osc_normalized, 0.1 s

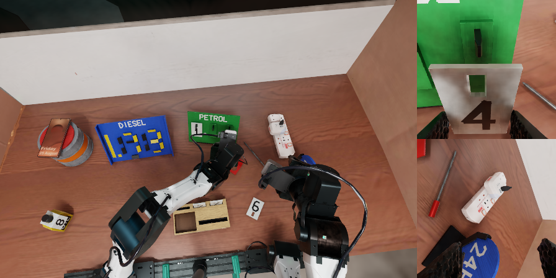R 240 -291 257, 78 -8 -62, 55 -38 75, 58. L 406 -143 91, 77 -28 -58, -31 -95 4, 43. Camera 49 -50 878, 45 -3 -89, -10 -99 -2

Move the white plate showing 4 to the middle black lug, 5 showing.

[-0.009, 0.018, -0.019, 0.057, 0.063, 0.072, -0.21, -0.044, -0.005, 0.012, -0.038, 0.002, -0.106, 0.32]
